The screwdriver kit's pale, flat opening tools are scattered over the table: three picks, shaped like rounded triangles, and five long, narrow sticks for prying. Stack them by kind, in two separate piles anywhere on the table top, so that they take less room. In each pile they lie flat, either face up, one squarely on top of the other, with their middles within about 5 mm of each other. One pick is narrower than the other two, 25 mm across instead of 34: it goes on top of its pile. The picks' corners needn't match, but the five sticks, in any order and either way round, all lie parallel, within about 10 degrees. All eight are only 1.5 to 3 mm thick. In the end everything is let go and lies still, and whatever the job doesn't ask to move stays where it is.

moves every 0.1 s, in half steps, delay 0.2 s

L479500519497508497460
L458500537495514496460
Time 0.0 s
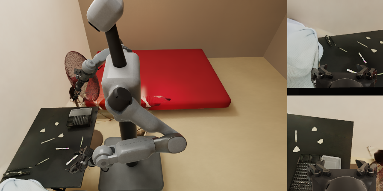C544 R362740496446583486478502597089e447680584 L393738365420557519523500597089e536697369

L433500561494522495465
L419508573492528491484e391498344
L411512577491530492495e357440292
L418524577488532490500
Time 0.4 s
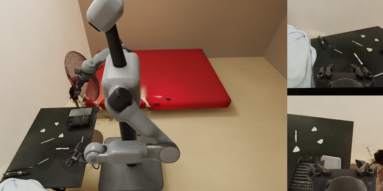C544 R362740496446583486478502597089e447680584 L381739376426561527535502594046e522698352

L422530576489532488500
L418526572491530489500e302440400
L415530566488528490500e305454436
L413532565487528491500
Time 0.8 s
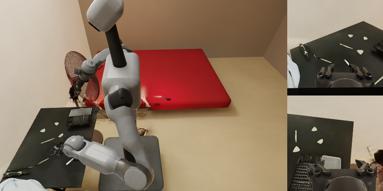C544 R362740496446583486478502597089e447680584 L365743393438568538555504583046e489688323

L408534571488530490500e306468493
L400538575486532488500e294456511
L390544580483536489500e288460533
L383546582483538489500e289464557
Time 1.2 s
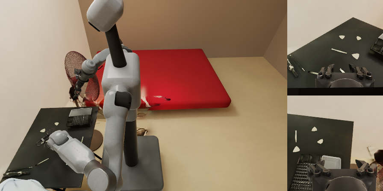C544 R362740496446583486478502597089e447680584 L352749406449574544569504573046e455682319

L380546573482536490500e309476576
L390542558484528491500
L407548557487524491500
L406548564489526491500
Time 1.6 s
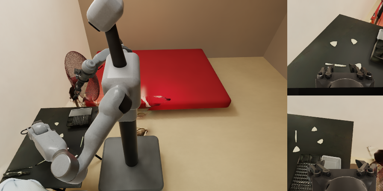C544 R362740496446583486478502597089e447680584 L332758423468582548585504552046e420678332

L406550561489526491500
L402552556488524492500
L421548538490516494500
L437540522491510495500
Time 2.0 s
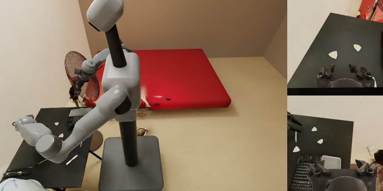C544 R362740496446583486478502597089e447680584 L315768440484586548595500532046e399678355

L463524500494504498500
L481506494
L493500489
hold
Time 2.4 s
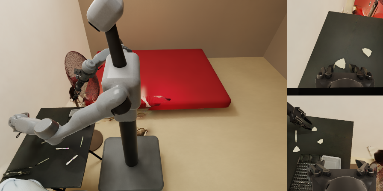C544 R362740496446583486478502597089e447680584 L308773443488588546596499527046e390677372

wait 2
L499512510
L499524520
L500532521
L502532513500502497500
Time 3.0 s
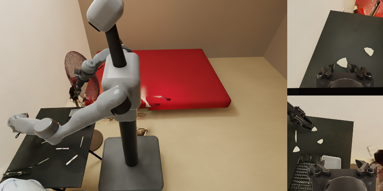C544 R362740496446583486478502597089e447680584 L307774445487588546596500527046e390678374

L500524503
L501518498
L503514497
L506512500
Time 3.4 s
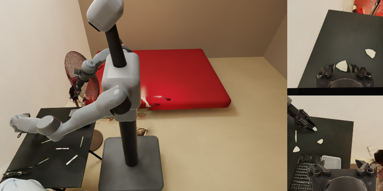C544 R362740496446583486478502597089e447680584 L306778446488588546597499526046e389680378

L506510502
L504510501
L504508501
L504508501
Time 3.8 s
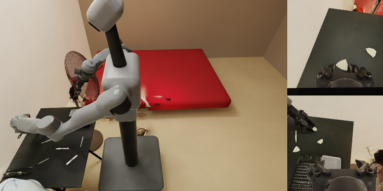C544 R362740496446583486478502597089e447680584 L306779446488588546597499526046e389680379

L504508501
L506508500
L506508500
L506508500
L506506500
L506506500
L506508500500500500484
L506508500500500500484
L507508501498500499488
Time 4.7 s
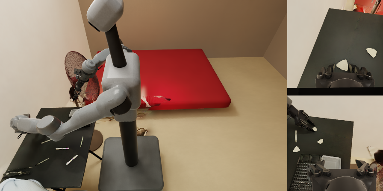C544 R362740496446583486478502597089e447680584 L306779446488588546597500526042e389680379

L507506501500500497495
L508506499500500497495
L508508499498500499495
L507508501498500499505
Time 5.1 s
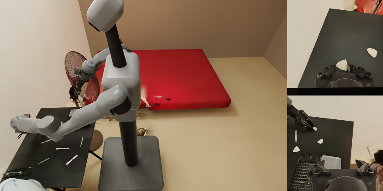C544 R362740496446583486478502597089e447680584 L306779446488588546596500526034e389680379

L507506501
L508506499
L508508499
L507488501
L506466500
L526454491500490500500
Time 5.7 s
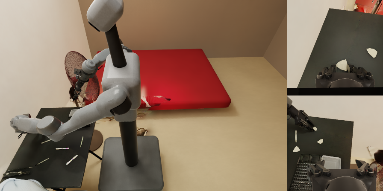C544 R362740496446583486478502597089e447680584 L307779446488588545596499527034e390680375

L544448482502478504500
L583456476503468503500
L612462483503464503500
L622474480503462503500
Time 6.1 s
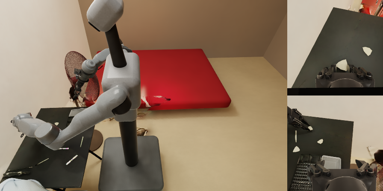C544 R362740496446583486478502597089e447680584 L314771440480589541590501543034e395676361

L625482462496460502500e538416409
L635506449496456499500e561474416
L632516462499458502500
L605524482502470501500
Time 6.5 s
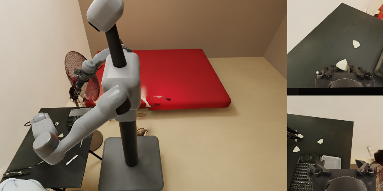C544 R362740496446583486478502597089e447680584 L336769432466588532572503569034e405671342

L579524491503480500500
L534508494502488501500e508496491
L511500499e494484500
L492492501
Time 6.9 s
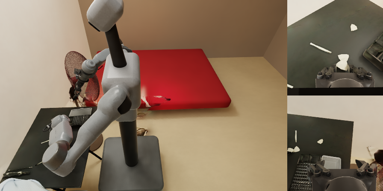C544 R362740496446583486478502597089e447680584 L353775428461588526559502581034e414674334

L493492502
L494494500
L494494500
L494496500
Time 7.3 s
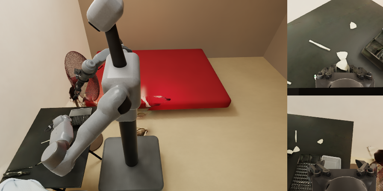C544 R362740496446583486478502597089e447680584 L352774428461588526559503581034e413673334

L497496500
hold
hold
hold
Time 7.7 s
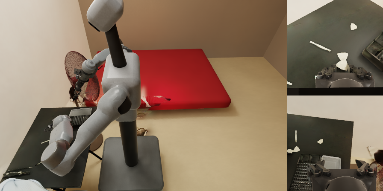C544 R362740496446583486478502597089e447680584 L352774429460588526559503581034e412673335

hold
L484504515
L468508531
L465510528e458486537
L476514516e461476530
L487512502
L497510497
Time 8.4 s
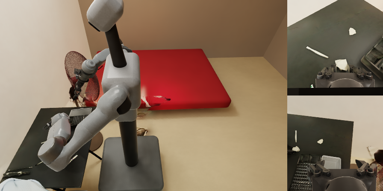C544 R362740496446583486478502597089e447680584 L347775434460588527559502581034e408672340

L500506497
Le490486505
Le490486505
hold
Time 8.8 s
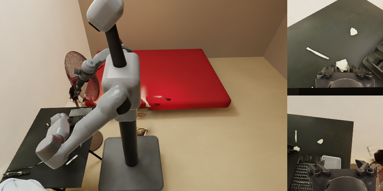C544 R362740496446583486478502597089e447680584 L346777434460588526559502581034e405670341

hold
L500500500501500498514
L502502501501500498512
L500502500500500500509
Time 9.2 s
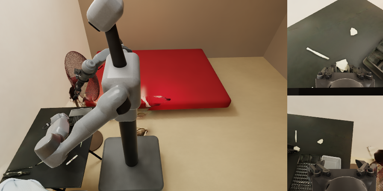C544 R362740496446583486478502597089e447680584 L346776434460588527559502580036e405669342

L498500499
hold
hold
hold
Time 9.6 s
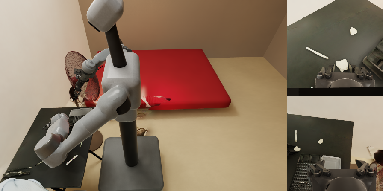C544 R362740496446583486478502597089e447680584 L346777434460588527559502581045e405668341

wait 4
L500480500
L499460502
L485460524497500497500
L473470548497498495500e452466551
L456482576495498493500e433468585
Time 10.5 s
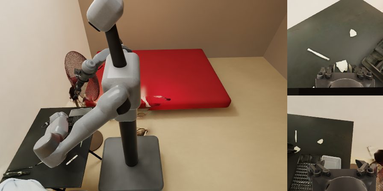C544 R362740496446583486478502597089e447680584 L346772435462589525559502581045e402666345

L442490577492498494500
L441506584492498491500
L437512586494496492500
L452520569495496493500e459492607
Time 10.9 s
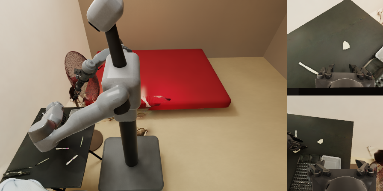C544 R362740496446583486478502597089e447680584 L337770452468592522559501581045e391663361

L467526548495496493500e472486589
L476516513494498498500
L486504501
L497502495
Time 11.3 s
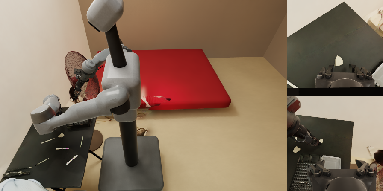C544 R362740496446583486478502597089e447680584 L330773463471594519557501582045e385662377

hold
hold
hold
L497510500500500500488
L493518499500500500488
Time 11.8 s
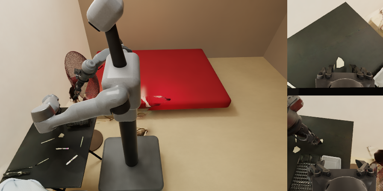C544 R362740496446583486478502597089e447680584 L329774463471594518557501582045e385662379

L494526498500498500491
L498528499e494492519
L502522501e493484520
L497510497
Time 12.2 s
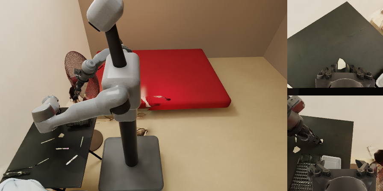C544 R362740496446583486478502597089e447680584 L329778463471594519556501583034e384663380

L495506496
L498506499
L500506500e497488510
L502506501e495486512
